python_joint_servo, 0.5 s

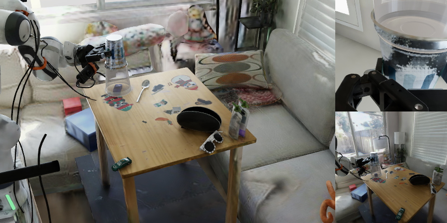R joints 38 14 15 -125 -99 70 136, 533 217 193, 67 -68 29, 71 70 0, 78. Camera 71 -1202 875, 37 75 -56, 90 -44 0
arm.servo_j([0.656, 0.243, 0.258, -2.174, -1.731, 1.220, 2.376])
arm.gripper.move(0.078)

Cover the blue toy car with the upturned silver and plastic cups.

arm.servo_j([0.656, 0.244, 0.258, -2.180, -1.728, 1.217, 2.387])
arm.gripper.move(0.088)
